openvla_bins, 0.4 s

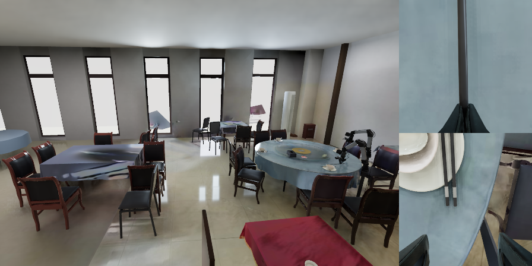R 2880 211 3562, -2 92 39, 99 -4 16, 59. L 2301 494 3013, -25 96 12, 3 -11 99, 6. Camera 1235, 0 -97 -25

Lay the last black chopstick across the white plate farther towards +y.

128 128 128 128 128 128 155 47 125 108 129 119 126 0
